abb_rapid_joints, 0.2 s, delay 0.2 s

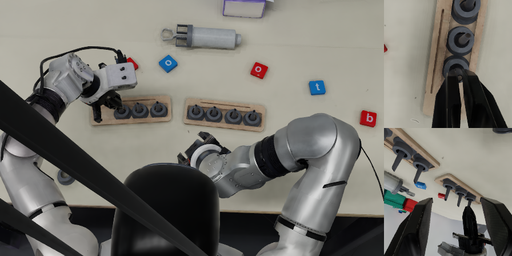R joints -119 -42 128 -38 -66 4 45, 266 -5 90, 59 33 -74, -71 65 -27, 49. L joints -87 53 -97 38 -52 15 -59, 366 155 50, 10 -42 -90, -96 -27 2, 6. Camera -77 -31 955, 40 3 -91, 7 -100 0
T_ROB_R: MoveAbsJ [-119.3,-42.4,128.0,-37.7,-65.7,3.8,45.1], vmax, fine, tool0;
T_ROB_R: g_MoveTo 49.0;
T_ROB_L: MoveAbsJ [-87.5,52.6,-97.2,37.9,-52.0,15.0,-59.0], vmax, fine, tool0;
T_ROB_L: g_MoveTo 5.6;

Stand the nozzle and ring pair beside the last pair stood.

T_ROB_R: MoveAbsJ [-121.0,-40.7,128.1,-35.6,-61.6,-0.8,39.4], vmax, fine, tool0;
T_ROB_R: g_MoveTo 33.3;
T_ROB_L: MoveAbsJ [-88.2,53.4,-97.2,36.9,-52.1,15.6,-59.2], vmax, fine, tool0;
T_ROB_L: g_MoveTo 43.1;
